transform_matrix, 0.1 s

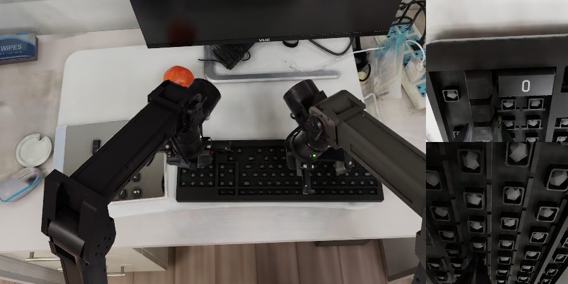R 317 -91 25, 0 24 -97, -100 2 0, 0. L 320 117 28, -8 1 -100, -2 -100 -1, 23. Camera 5 7 867, 40 7 -91, 0 -100 -8
right matrix: -0.021 -1.000 0.002 0.317 -0.970 0.021 0.243 -0.091 -0.243 0.004 -0.970 0.025; gripper: 0.000
left matrix: 0.997 -0.023 -0.079 0.320 -0.022 -1.000 0.011 0.117 -0.079 -0.010 -0.997 0.028; gripper: 0.023

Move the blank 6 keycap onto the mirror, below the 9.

right matrix: -0.013 -1.000 -0.014 0.315 -0.968 0.009 0.249 -0.088 -0.249 0.017 -0.968 0.017
left matrix: 0.997 -0.023 -0.078 0.321 -0.022 -1.000 0.010 0.117 -0.078 -0.009 -0.997 0.026; gripper: 0.019
